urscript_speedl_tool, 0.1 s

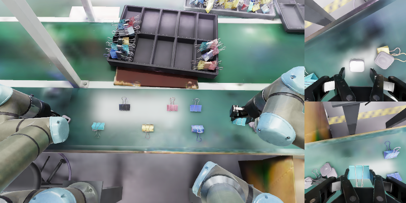R 353 664 231, -3 100 3, -98 -4 19, 52. L -417 728 263, 9 98 15, -87 0 48, 65. Camera 777, 0 90 43, 100 0 0

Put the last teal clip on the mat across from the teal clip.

speedl(in_tool([0.000, 0.000, 0.000, 0.00, 0.00, 0.00]), a=5) # right
rq_move(220) # right
speedl(in_tool([0.000, 0.000, 0.000, 0.00, 0.00, 0.00]), a=5) # left
rq_move(64) # left
